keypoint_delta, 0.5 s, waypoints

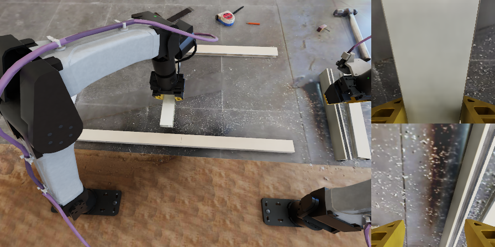R 462 459 254, 2 100 3, 100 -2 5, 52. L -65 483 289, -1 100 -2, 100 1 -7, 40. Camera 566, -2 93 37, 100 3 0

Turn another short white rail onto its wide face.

R551521508499499504489503480 L574500502480499506521499503
